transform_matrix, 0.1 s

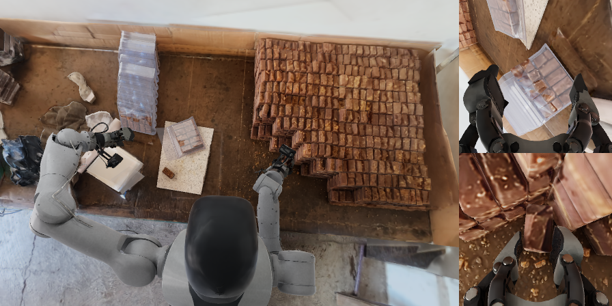R 434 -268 21, 64 -42 -64, -49 -87 9, 38. L 446 447 141, 31 -62 -72, -32 64 -70, 86. Camera 143 -26 1290, 23 2 -97, 8 -100 0
right matrix: 0.592 -0.487 0.643 0.434 -0.256 -0.869 -0.423 -0.268 0.764 0.086 -0.639 0.021; gripper: 0.038
left matrix: -0.895 -0.318 0.312 0.446 -0.445 0.645 -0.621 0.447 -0.004 -0.695 -0.719 0.141; gripper: 0.086

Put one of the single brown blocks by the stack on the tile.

right matrix: 0.592 -0.486 0.643 0.427 -0.256 -0.869 -0.423 -0.266 0.765 0.086 -0.639 0.024; gripper: 0.000
left matrix: -0.895 -0.318 0.312 0.446 -0.445 0.646 -0.620 0.448 -0.004 -0.694 -0.720 0.141
